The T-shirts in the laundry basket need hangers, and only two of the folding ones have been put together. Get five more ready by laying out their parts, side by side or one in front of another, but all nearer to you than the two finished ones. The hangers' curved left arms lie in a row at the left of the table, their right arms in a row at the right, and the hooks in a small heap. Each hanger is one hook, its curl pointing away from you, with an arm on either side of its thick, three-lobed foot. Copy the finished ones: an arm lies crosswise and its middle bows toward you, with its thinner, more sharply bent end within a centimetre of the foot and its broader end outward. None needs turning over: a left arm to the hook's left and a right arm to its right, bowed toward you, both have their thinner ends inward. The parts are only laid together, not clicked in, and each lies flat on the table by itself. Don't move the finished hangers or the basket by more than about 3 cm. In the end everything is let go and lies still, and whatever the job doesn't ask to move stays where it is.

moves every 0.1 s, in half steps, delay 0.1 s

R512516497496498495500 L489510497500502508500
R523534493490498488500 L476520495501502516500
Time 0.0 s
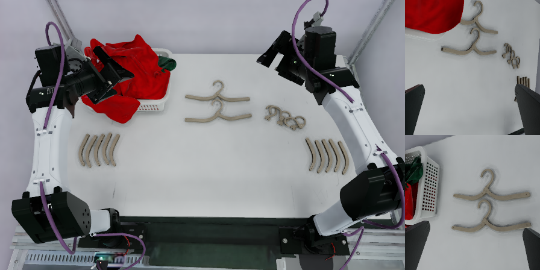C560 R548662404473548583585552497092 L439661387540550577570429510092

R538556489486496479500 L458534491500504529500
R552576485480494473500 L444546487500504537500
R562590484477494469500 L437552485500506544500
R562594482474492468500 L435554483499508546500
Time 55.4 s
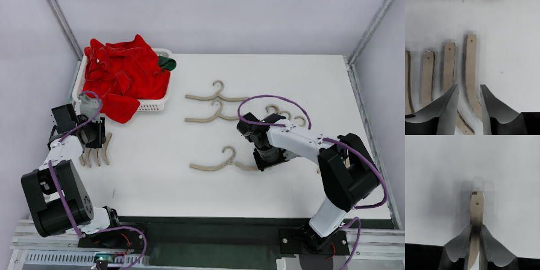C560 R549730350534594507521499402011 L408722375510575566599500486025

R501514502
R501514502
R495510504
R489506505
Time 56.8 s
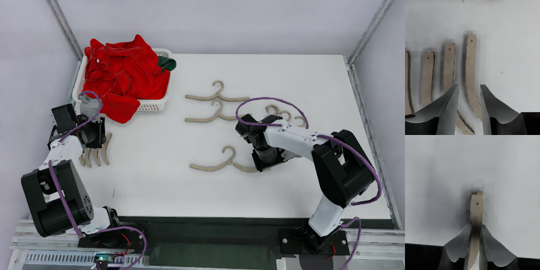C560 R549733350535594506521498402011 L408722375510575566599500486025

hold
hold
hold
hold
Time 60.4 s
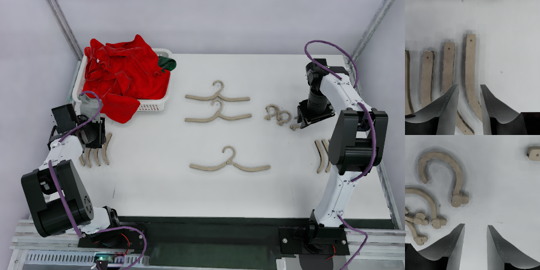C560 R585721387521598503521498402024 L408723375510575566599499485025

R524514526502496506500
R524516520500498506500
R523516514499498504500
R520514519499496504500
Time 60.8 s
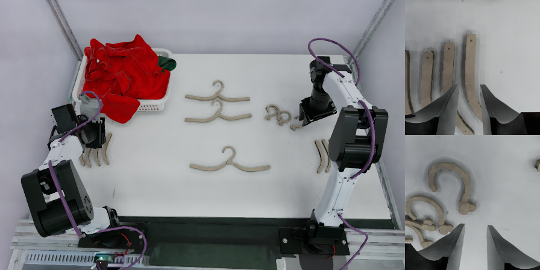C560 R588721390519598503522499402024 L408723375510575566599499485025

R520514517499496504500
R519514515499496504500
R517512508
R514510504
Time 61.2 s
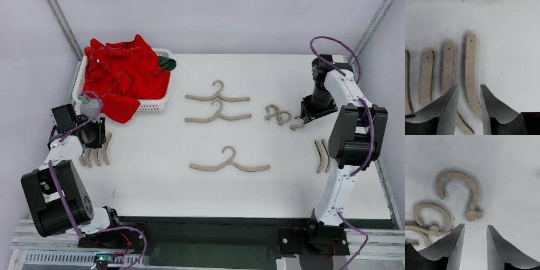C560 R589722393519598504523499403024 L408723375510575566599499485025

R511510503
R509508504
R509510504
R509508504
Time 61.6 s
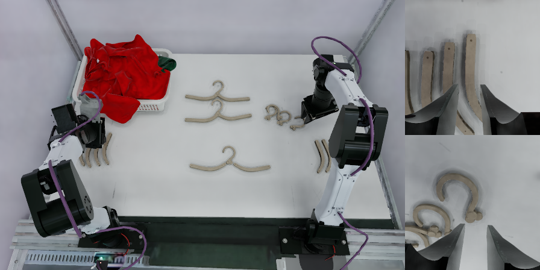C560 R590722393518598503523499403024 L408723375510575566599499485025

R505506503
R501502504
R499500504
R499498504
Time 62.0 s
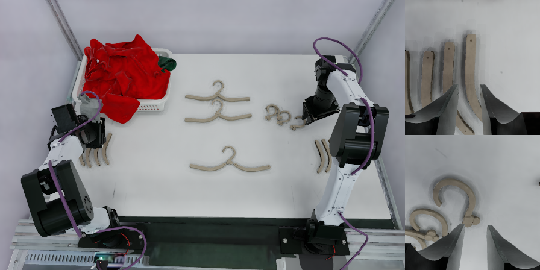C560 R591724392517599502524498403024 L408723375510575566599499485025

R499498504
R499498504
R499498504
R499498504
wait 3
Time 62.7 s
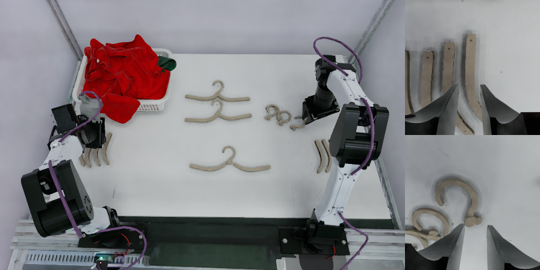C560 R591723393517599503524499403024 L408723375510575566599499485025

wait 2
R498516501500502500500 L500516500
R497528503 L500530500
R497538503501504502500 L499540498
R495542497 L498538501
R495544491496504501500 L496530507
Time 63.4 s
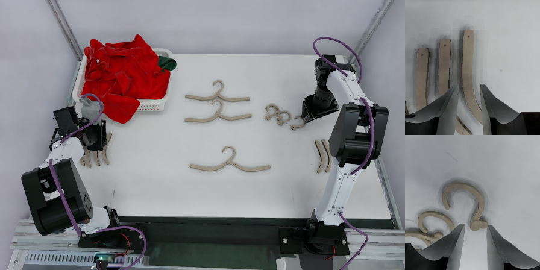C560 R591725395517598506524501403024 L408726374511576565599498486025

R495540491 L495522512506500505500
R495530491 L495516512506500505500
R497524490 L496512509
R497520490 L496506509
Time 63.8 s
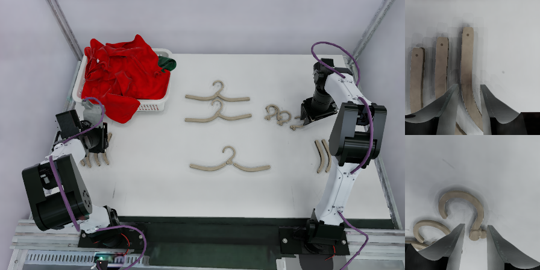C560 R591728395517598506523502403024 L408729374510575565599499486025

R497518488494502502500 L496504509
R496518487494502502500 L498506507
R496524485494502502500 L497512505
R496528487494502502500 L497518505
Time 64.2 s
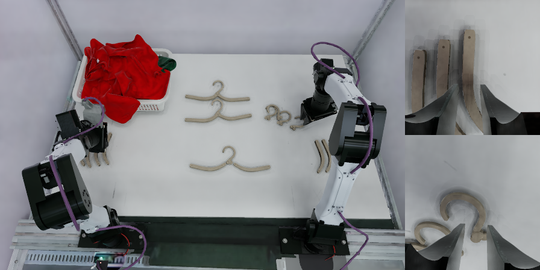C560 R591729395517598506523502403024 L408729375510575566599499486025

R495522491 L499518502
R498518499 L499518502
R498516499 L497514503
R499514498 L497510503
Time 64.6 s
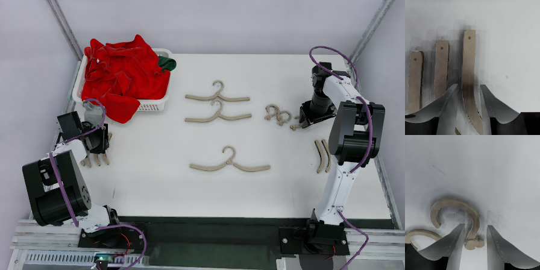C560 R591732394517599504523500403024 L408732375510575566599499486025

R497512497 L496508501
R497508497 L499504502
R497506497
R499504496
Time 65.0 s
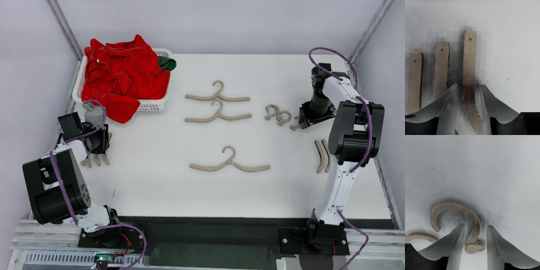C560 R591733394517599504523500403024 L408732375510574566599499486025

R499504496 L498504499
R499504496 L498504499
R499504496
hold
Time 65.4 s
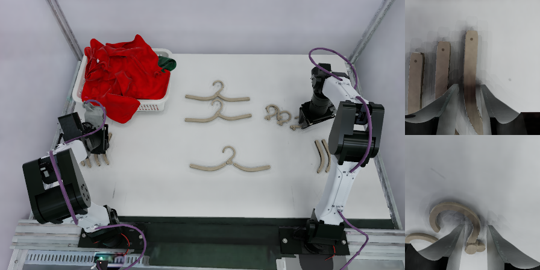C560 R591733394516599504522500403024 L408733375509575566599500486025

hold
hold
hold
R500498500500500500476 L500500500500500500475
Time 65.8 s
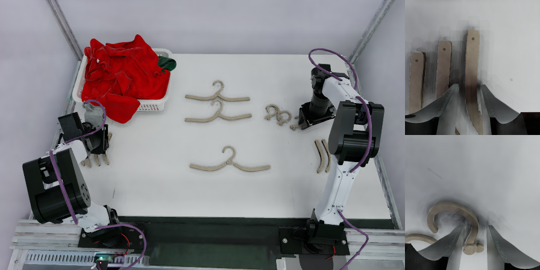C560 R591734393516599503522500403024 L407733375509575566599500486025

R500498500500500500476 L502500499500500500475
R500498500500500500485 L502500499500500500485
R500498500500500500493 L501500498499500498490
R500498500500500500493 L499500498499500498490
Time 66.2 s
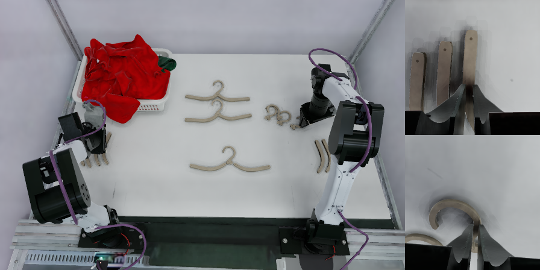C560 R591734393516599503522500403008 L407733375509575566599500486011

R500498500500500500493 L501500498499500498490
R499464498 L504464499
R501430498 L506430498
R493412491500498500493 L505412496499494498490
R485402485502494499493 L504398501504488501490
R465424464502486499493 L506428492504470501490
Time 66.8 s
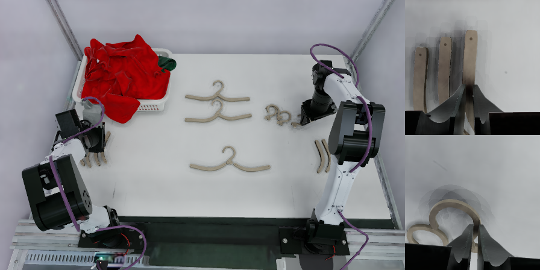C560 R591729394516599502522499403008 L407727374508575566599500487011

R446442449502480499493 L513466480499456496490
R431458441504474499493 L513490473496444495490
R427472440504472499493 L511506466496436493490
R430480445504472499493 L505506465496432495490
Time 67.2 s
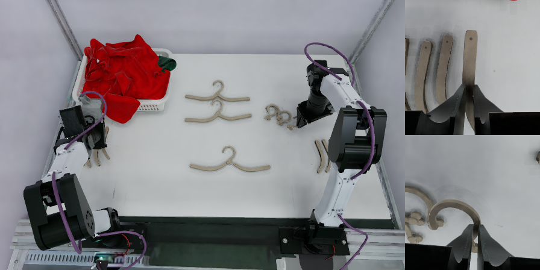C560 R585724387516599502528497404008 L410720374500574568600502498011

R435480454508472500493 L500500471501428498490
R436480458510472499493 L499496473504426499490
R436480458510472499493 L498500471504426499490
R436480458511470501493 L495502468502424499490
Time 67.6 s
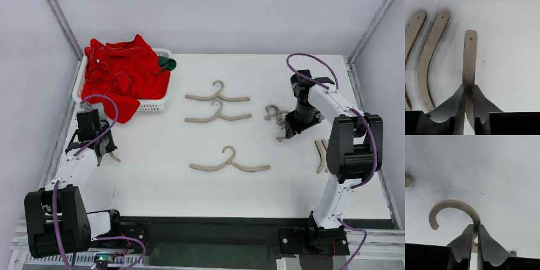C560 R572724376515599501541495409008 L414723369482575563596500527011

R436482458511472501493 L493502467502424499490
R435484456510472499493 L494510464502422499490
R433484457511472501493 L494518464502422501490
R433484457511472501493 L491522467502428501490
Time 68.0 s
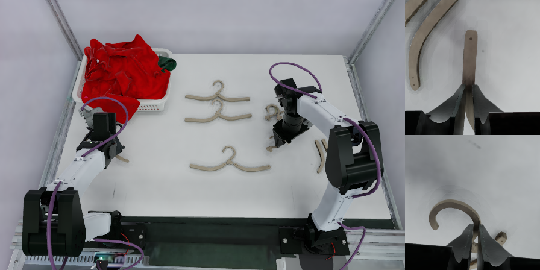C560 R562725368515599504553495416008 L417724366465576555584499554011

R437486456509474502493 L489520470503434503490
R438486458509476502493 L482520480506450505490
R436488458509478502493 L483522490506464505490
R435488456509478502494 L482520497506476505490
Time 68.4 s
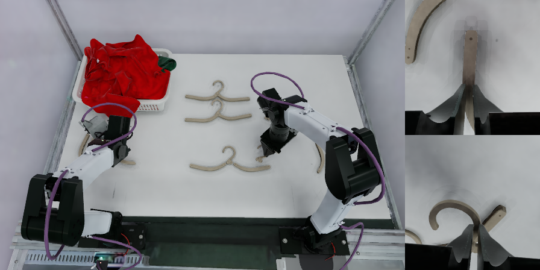C560 R552725360513599506566496425008 L418730362454577544569500572011

R435488454509478502494 L483518499504484505490
R435490454509478502494 L485506500506488507490
R437494454509480502494 L486498502506490507490
R437498456509480502494 L487498498504492505490
